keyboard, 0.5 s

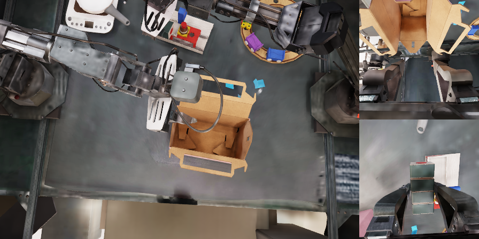R -56 788 428, -21 97 10, 42 0 91, 36. L 39 649 159, 71 69 -14, 20 0 98, 49. Camera 928, 1 98 20, 100 -1 0

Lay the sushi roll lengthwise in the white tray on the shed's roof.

R> d7 f28 w25 i1 q2 x7
